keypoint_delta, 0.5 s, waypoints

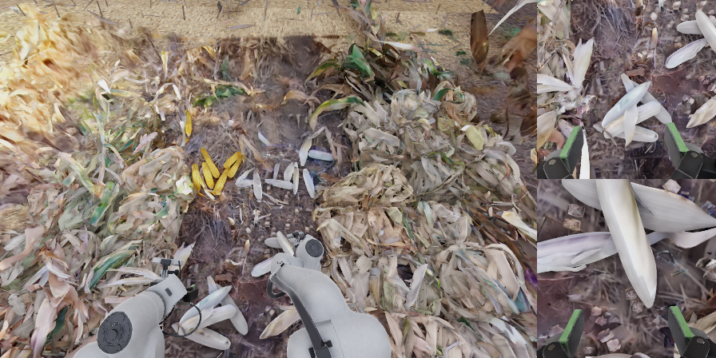R 136 1211 426, -10 97 20, 96 4 29, 91. L -293 865 219, 1 88 47, 100 2 -6, 90. Camera 1547, 0 79 61, 100 0 0

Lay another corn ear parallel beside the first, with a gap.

R504516558500502467477494536
